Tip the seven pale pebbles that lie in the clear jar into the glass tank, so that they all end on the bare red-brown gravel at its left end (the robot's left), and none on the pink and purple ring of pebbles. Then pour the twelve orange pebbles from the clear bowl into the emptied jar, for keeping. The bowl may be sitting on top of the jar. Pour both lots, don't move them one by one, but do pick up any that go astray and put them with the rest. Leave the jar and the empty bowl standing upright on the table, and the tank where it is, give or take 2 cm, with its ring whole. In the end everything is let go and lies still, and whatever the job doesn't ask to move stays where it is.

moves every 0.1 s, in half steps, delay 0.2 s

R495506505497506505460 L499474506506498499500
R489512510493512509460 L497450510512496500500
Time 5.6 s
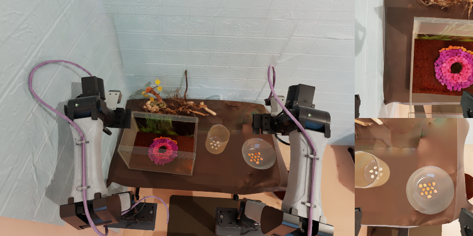C557 R581651340504589546600498496090 L443654347503590544600499496090

R484520514488516514465 L494422517520494499500
R480522515486520516484 L495406519524492499500
R478518515486524518492 L496406517524492499500
R483508509490520514500 L497436510516494498500
R483508509490522514500 L497438508514492496500
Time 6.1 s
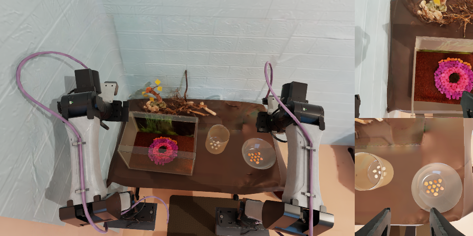C557 R580654342502591541600502491036 L442644350501585552600501497090

R481510509488522514500 L497434508516492496500
R475516512486524516500 L496414515522492497500
R479512507488520514500 L497432508518492497500
R475516510484526516500 L497430508518492497500
R469518512483530521500 L497430508518492495500
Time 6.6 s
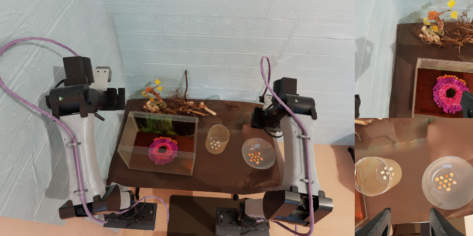C557 R576658346498594534597510478035 L442627354499576565600501501090

R471516512484526518500 L497440510516494496500
R467522511481530521500 L501466504510496497500
R462524514479534523500 L500492498
R452526519478538527500
R449532522474540530500
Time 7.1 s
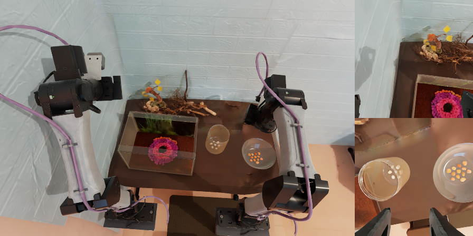C557 R572663349494597525591516462035 L441616356498569573600500504090

R448532520472542530500
R446530520472544530500
R446528518472544530500
R444526518472544528500
R444526520472544528500
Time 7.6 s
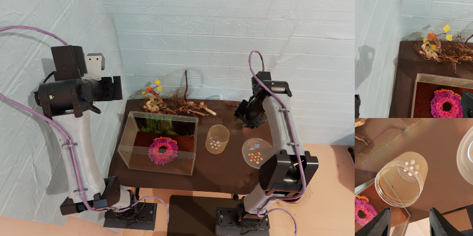C557 R564671355484598514577521439035 L441616355498569572600499504090

R442528520470544529500 L500496500
R442530518468544529500 L500496498
R442530518468544529500
R444528518470540529500
R450524515473536524500
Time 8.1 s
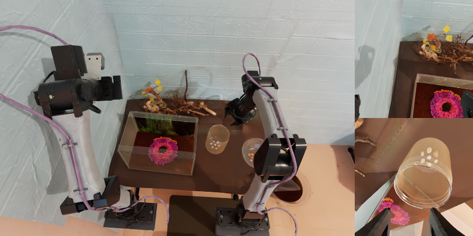C557 R555678361471596504555520419035 L441616356498569572600499505090

R456520514479530521500
R465512511484522516500
R471510508488516514500
R477512505490512512500
R476514503491510509500
